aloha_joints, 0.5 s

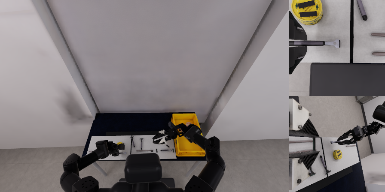R joints -70 -45 105 -65 -63 -8 59, 474 -83 242, -9 84 -54, 98 -3 -20, 38. L joints -47 52 -83 -86 5 26 -40, 425 274 57, 11 -21 -97, -99 -5 -11, 13. Camera -55 -47 1398, 69 4 -73, 2 -100 -4
[-0.817, 0.902, -1.455, -1.494, 0.095, 0.462, -0.700, 0.16, -1.229, -0.793, 1.825, -1.138, -1.102, -0.143, 1.037, 0.46]

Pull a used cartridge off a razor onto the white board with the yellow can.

[-0.811, 0.946, -1.512, -1.518, 0.053, 0.480, -0.668, 0.00, -1.229, -0.793, 1.825, -1.138, -1.102, -0.143, 1.037, 0.00]
